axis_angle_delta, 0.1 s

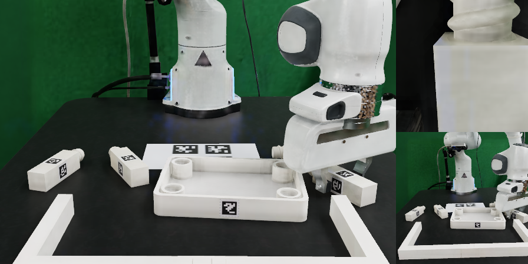R 457 175 18, 0 -1 -100, -43 90 0, 54. Camera 1109 -85 315, -95 6 -31, 7 100 0

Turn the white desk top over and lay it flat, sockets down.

position: 0.0 0.0 0.7; rotation: 0.91 -0.21 -0.36 0.1; gripper: 5.4
